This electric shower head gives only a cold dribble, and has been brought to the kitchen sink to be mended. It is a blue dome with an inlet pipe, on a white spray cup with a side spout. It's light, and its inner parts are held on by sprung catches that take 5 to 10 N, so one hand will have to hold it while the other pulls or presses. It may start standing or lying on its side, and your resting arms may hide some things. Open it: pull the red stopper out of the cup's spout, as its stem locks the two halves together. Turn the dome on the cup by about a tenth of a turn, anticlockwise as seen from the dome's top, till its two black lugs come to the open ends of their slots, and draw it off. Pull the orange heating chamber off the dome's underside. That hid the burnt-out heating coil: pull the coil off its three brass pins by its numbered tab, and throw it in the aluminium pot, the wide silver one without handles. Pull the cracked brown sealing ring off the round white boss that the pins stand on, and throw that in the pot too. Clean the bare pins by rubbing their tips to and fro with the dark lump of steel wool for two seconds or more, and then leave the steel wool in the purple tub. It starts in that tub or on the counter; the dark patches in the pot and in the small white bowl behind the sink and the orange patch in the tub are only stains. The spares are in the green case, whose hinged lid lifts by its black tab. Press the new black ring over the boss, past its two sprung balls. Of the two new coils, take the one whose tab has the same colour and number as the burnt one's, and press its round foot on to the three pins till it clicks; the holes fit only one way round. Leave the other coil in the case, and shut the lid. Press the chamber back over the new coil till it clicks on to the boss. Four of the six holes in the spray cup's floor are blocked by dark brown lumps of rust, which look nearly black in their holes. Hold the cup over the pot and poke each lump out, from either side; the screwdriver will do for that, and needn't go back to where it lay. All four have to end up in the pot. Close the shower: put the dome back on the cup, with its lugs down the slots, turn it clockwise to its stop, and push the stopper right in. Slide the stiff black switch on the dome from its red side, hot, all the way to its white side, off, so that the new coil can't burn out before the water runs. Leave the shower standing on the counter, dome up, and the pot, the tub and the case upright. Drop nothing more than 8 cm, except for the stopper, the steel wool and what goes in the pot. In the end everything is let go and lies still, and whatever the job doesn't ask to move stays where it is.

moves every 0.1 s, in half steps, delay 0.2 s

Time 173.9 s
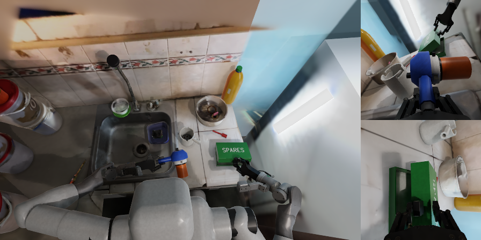C563 R566747310442549565500420559036e582711192 L474738311596510525519541411024e360684251

R499528494506502501500 L512494499524502503490
R498514496 L508496501514502500490
R500514498504500502500 L506494499514502500490
R500522498506500501500 L508496499522502503490
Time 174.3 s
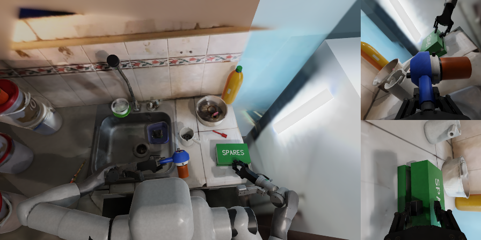C563 R566753308442546567500417556041e576715191 L476738311597509524515555418024e361685253

R500528498506502501500 L510496497524502503490
R498518500e492506499 L515494496530504502490
R498508502e506494499 L517496494536506502490
R505502491 L517496496534504504490
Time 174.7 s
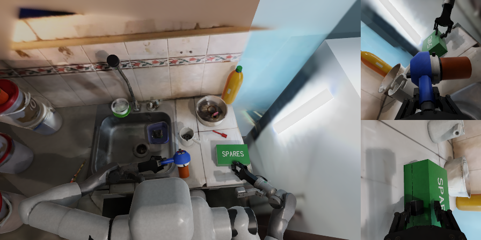C563 R566757308442543569500415553041e573718191 L477738310597507523512568428024e361686254

R512496485 L512496497530502504490
R512496487 L510494497522502501490
R511494489 L510494497520502500490
R512494487e515476492 L510494499522502501490
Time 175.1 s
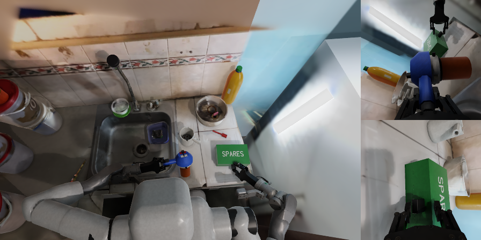C563 R567757306442543569501415553041e573716190 L480738308598506521507583445024e362687256

R512494487e517472490 L510494499522502501490
R508500487 L508496501516502500490
R507498491 L506496501514502500490
R507496491 L506496501516500500490
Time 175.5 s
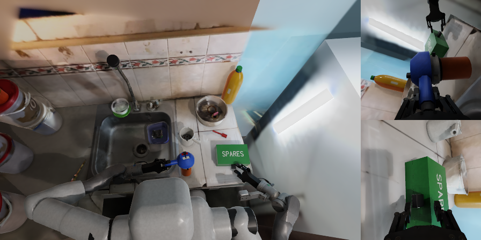C563 R569755304442543570501415553041e575712188 L482738307598505520504591458024e363688257

R507496491 L506494501514500500490
R507496493e513478495 L506494501512502499490
R507496493e515476496 L506494501512502499490
R507502493 L506494501510500499490
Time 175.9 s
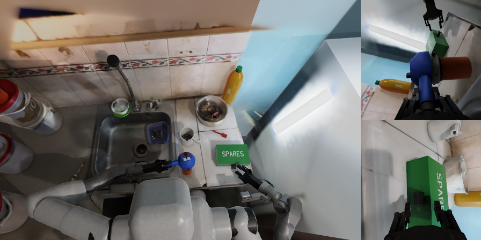C563 R570754303442543570501415553041e576711187 L483739307598504519503594467024e363689258

R504502497 L506494501512500499490
L506494499514500498490
L508494499514500498490
Re512484499 L506496499514502500490
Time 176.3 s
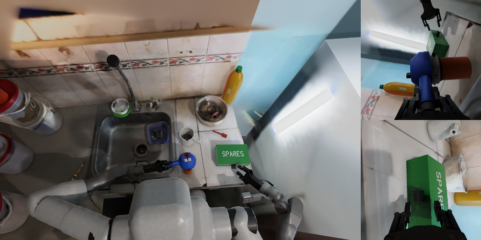C563 R571754302442543569501415553041e577708187 L484739306598503518501597475024e364690259

Re516480500 L506494499516502500490
R498504496 L504494502512500499490
L506494501510500499490
L506494501514500500490
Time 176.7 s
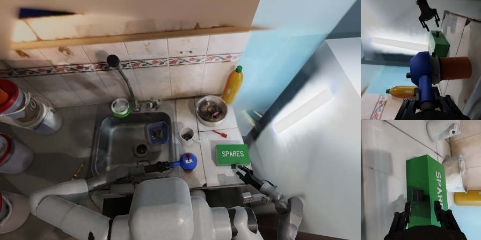C563 R571754302442543569500415553041e579706186 L485739306599502517500599485024e364691260

L506492499514500500490
Re516480500 L506492499514502498490
Re518478500 L508492499514502498490
L506494501510500499490
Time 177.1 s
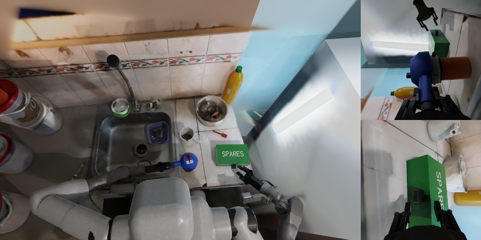C563 R572754302442543570501415553041e579705186 L486739305599502517499600493024e364691261

L502494500
L502492500
L502492502
L502492502
